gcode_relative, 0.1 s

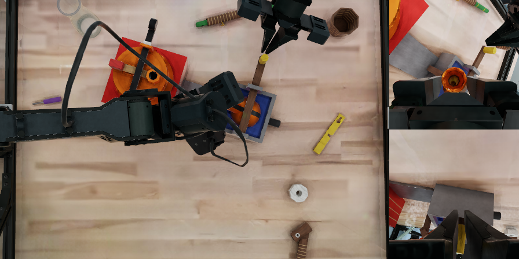R 197 -143 83, -62 32 -72, -28 -94 -18, 6. L 88 -32 117, 29 -54 -79, 32 -72 61, 38. Camera -4 4 865, 4 1 -100, -1 -100 -1

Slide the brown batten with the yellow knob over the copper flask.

T1 G91 G1 X-3.1 Y0.6 Z-0.4 A0.0 B0.1 C-0.1 S4.8
T2 G91 G1 X0.0 Y0.0 Z0.0 A0.0 B0.0 C0.0 S0.0
